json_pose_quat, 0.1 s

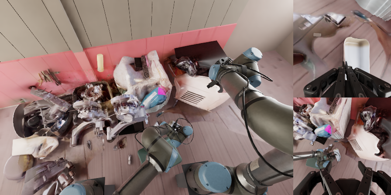R 520 -524 632, 19 21 -96, 47 -88 -10, 88. L 411 -352 26, 31 10 -95, 76 -62 19, 3. Camera 15 -6 1387, 52 -7 -85, -14 -99 0
{"right": {"position": [0.520, -0.524, 0.632], "rotation": [0.083, -0.961, -0.234, -0.119], "gripper": 0.088}, "left": {"position": [0.411, -0.352, 0.026], "rotation": [0.026, 0.885, 0.435, 0.163], "gripper": 0.003}}

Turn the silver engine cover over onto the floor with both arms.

{"left": {"position": [0.411, -0.352, 0.025], "rotation": [0.025, 0.885, 0.435, 0.162], "gripper": 0.002}}
